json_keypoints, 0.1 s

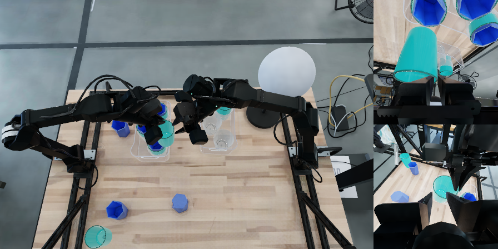R 56 55 282, -19 69 -70, 95 31 5, 27. L 100 110 247, 19 -63 -75, 94 34 -5, 5. Camera -285 20 1018, 43 0 -90, -1 -100 -1
{"right": {"points": [78.6, -27.7, 366.3, 33.4, 47.5, 281.1, 78.4, 62.1, 283.3]}, "left": {"points": [77.2, 186.2, 336.4, 112.1, 114.4, 245.9, 88.2, 105.6, 247.2]}}

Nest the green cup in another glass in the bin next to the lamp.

{"right": {"points": [74.2, -12.3, 360.1, 24.5, 60.1, 274.8, 69.5, 77.4, 276.9]}, "left": {"points": [79.6, 186.9, 336.1, 112.6, 114.3, 245.9, 93.9, 107.4, 246.9]}}
